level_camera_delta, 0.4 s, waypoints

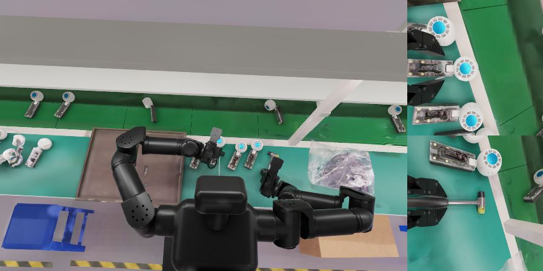R 361 1257 308, 20 87 46, 92 0 -39, 22. L 75 1222 418, 13 94 32, 93 0 -38, 53. Camera 1276, 1 92 39, 100 -1 0

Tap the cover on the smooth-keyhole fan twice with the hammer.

R500500500500500500514 L500500500500500500501
